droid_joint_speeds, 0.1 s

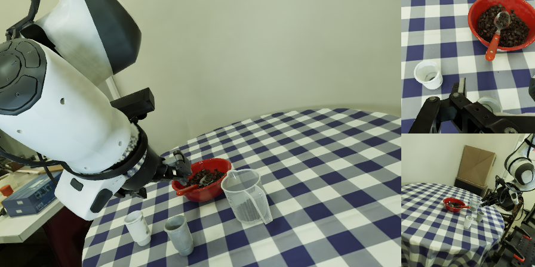R joints 13 5 -23 -156 121 149 25, 435 -32 137, 60 33 -73, 51 -86 3, 78. Camera 122 -389 362, 76 57 -30, 48 -82 -32

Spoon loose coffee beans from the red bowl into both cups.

[0.23, 0.33, 0.13, 0.35, 1.16, 0.30, -0.25, 0.32]
